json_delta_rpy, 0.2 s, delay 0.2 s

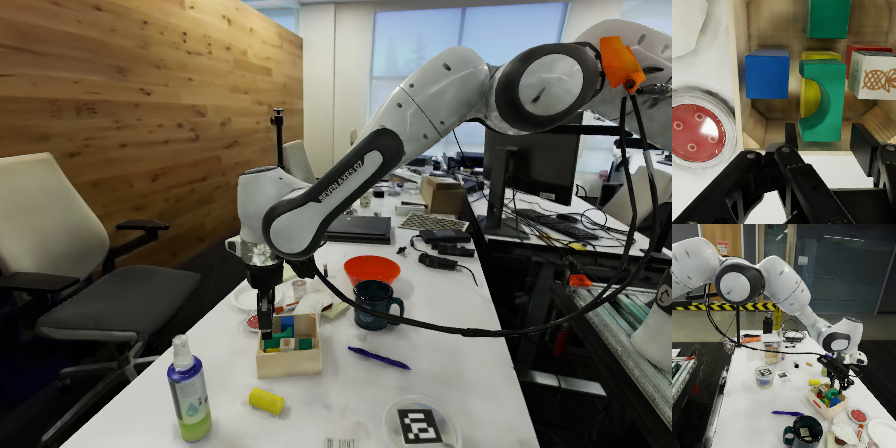R 744 44 75, 1 0 -100, -40 92 -1, 45. Camera 451 578 523, 25 -91 -33, -96 -26 1

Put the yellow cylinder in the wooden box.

{"arm": {"position": {"x": -7.9, "y": 34.1, "z": 0.7}, "rotation": {"roll": 1.4, "pitch": -2.1, "yaw": 15.9}, "grip": 0.94}}
